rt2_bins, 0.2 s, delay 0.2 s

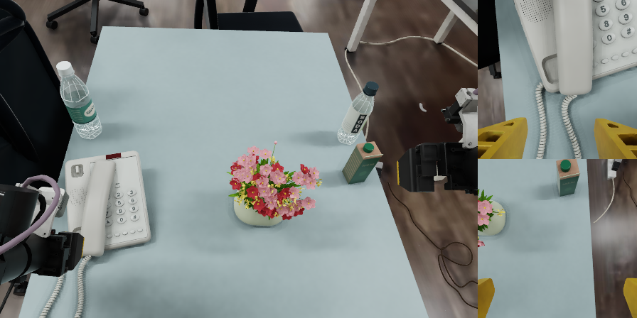R 275 -362 323, 47 -2 -88, -4 -100 0, 94. L 261 251 136, 51 -6 -86, -12 -99 0, 46. Camera 5 -8 737, 59 -10 -81, -6 -100 7

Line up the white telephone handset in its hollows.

0 128 128 128 128 128 128 0 135 124 129 128 127 129 70
